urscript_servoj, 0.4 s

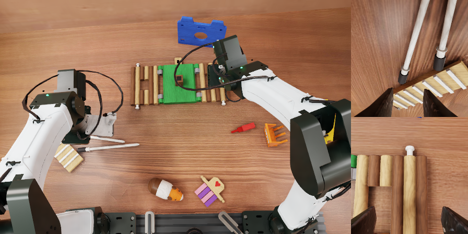R joints 21 112 72 -21 11 15, 443 -118 59, 52 1 -85, 3 -100 1, 62. L joints 4 88 53 -51 -16 93, 259 312 84, 6 30 -95, -100 -2 -7, 31. Camera 50 10 786, 33 3 -94, -1 -100 -4
servoj([0.3590, 1.9543, 1.2497, -0.3633, 0.1914, 0.2576]) # right
rq_move(81) # right
servoj([0.0642, 1.5379, 0.9204, -0.8814, -0.2710, 1.6223]) # left
rq_move(167) # left

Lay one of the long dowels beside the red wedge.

rq_move(80) # right
servoj([0.0366, 1.6021, 0.7955, -0.6994, -0.3348, 1.7934]) # left
rq_move(170) # left
